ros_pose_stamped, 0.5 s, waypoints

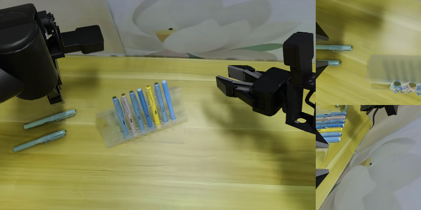R 393 -100 186, 47 71 -53, 67 -67 -31, 34. L 374 276 121, -26 2 -97, -91 -33 24, 33. Camera 157 44 839, 26 0 -97, 1 -100 0
right_pose: {position: {x: 0.3931, y: -0.1001, z: 0.1861}, orientation: {x: -0.835, y: -0.266, z: -0.375, w: 0.303}}
right_gripper: {position: 0.0340}
left_pose: {position: {x: 0.3737, y: 0.2761, z: 0.1208}, orientation: {x: 0.809, y: -0.573, z: -0.112, w: 0.069}}
left_gripper: {position: 0.0327}

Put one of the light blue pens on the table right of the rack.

right_pose: {position: {x: 0.4284, y: 0.0046, z: 0.1561}, orientation: {x: -0.727, y: -0.398, z: -0.282, w: 0.483}}
right_gripper: {position: 0.0329}
left_pose: {position: {x: 0.3737, y: 0.2760, z: 0.1209}, orientation: {x: 0.809, y: -0.573, z: -0.112, w: 0.069}}
left_gripper: {position: 0.0331}
